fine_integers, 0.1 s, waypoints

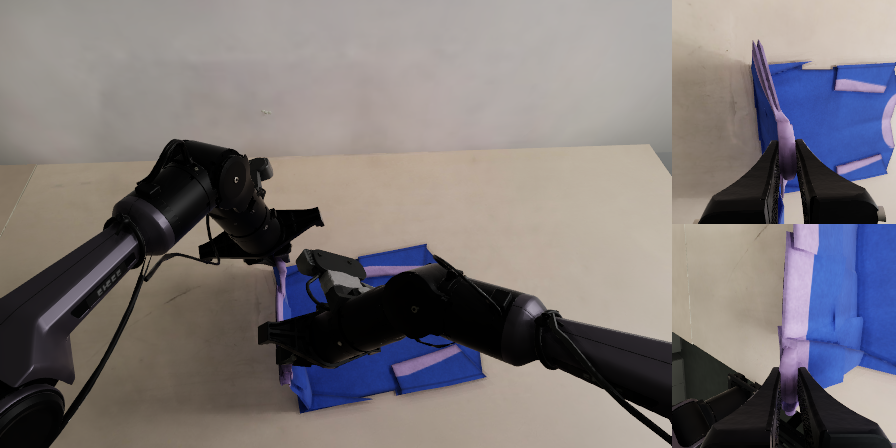R 216 76 163, 7 62 -78, 12 -78 -62, 12. L 358 95 175, 19 -20 -96, 16 -96 23, 12. Camera 9 28 704, 60 -3 -80, -5 -100 0
21557,7603,16297,-24637,-1133,-1425,1235,35822,9524,17462,28989,2673,2532,1191

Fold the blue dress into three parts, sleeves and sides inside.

22305,2708,15827,-24360,-663,-1704,944,36452,4765,16420,29440,2636,2668,900
